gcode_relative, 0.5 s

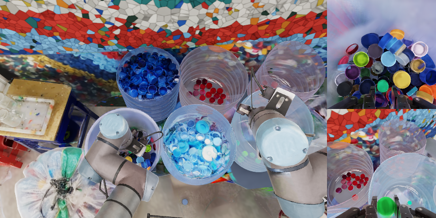R 466 -296 394, 42 -38 -82, -67 -75 0, 29. L 514 139 119, 0 1 -100, -71 71 1, 29. Camera 299 41 1005, 37 -9 -92, -23 -97 0

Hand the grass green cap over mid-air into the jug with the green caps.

T1 G91 G1 X-2.1 Y-29.5 Z-5.7 A0.0 B0.0 C0.0 S0.0
T2 G91 G1 X-0.2 Y0.2 Z0.4 A0.0 B0.0 C0.0 S29.7
